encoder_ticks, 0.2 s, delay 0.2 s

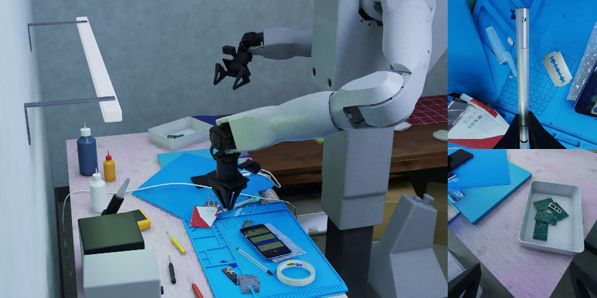R joints 44 -28 -38 119 -15 -19 60, 331 -435 178, 63 54 -56, 65 -76 0, 82. L joints 56 57 -86 -97 -28 -19 67, 496 268 58, -5 -4 -100, -46 89 -1, 8. Camera 885 1792 888, -22 -89 -39, -97 24 0
2552,1735,1611,3398,1882,1830,2726,82,2684,2696,1066,940,1735,1830,2810,8

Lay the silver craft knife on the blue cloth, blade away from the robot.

2552,1735,1611,3398,1882,1830,2726,82,2683,2696,1059,939,1738,1828,2814,0
